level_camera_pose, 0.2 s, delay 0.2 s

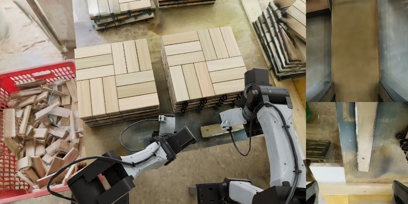R 330 751 213, 27 96 4, -20 1 98, 79. L 47 902 193, 0 87 49, 100 1 -2, 44. Camera 1294, 0 94 35, 100 0 0
R582688303527596504480501598079 L512725298500587549600501498044

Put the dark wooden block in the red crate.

R582688303527596504480502598080 L512719293500587549600501498000
